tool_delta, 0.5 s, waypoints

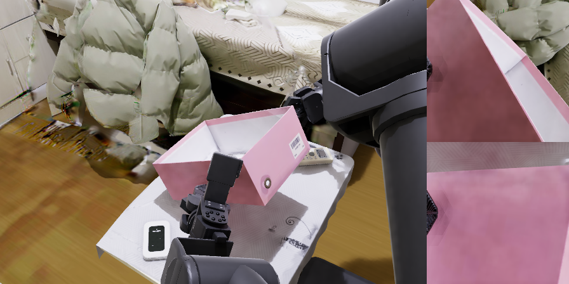R 121 570 735, -86 40 -32, -45 -89 8, 0. L -17 574 535, -2 47 88, 96 26 -12, 0. Camera 721, 0 64 77, 100 0 0

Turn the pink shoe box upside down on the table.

R514536488505502573500 L545490488494497421500
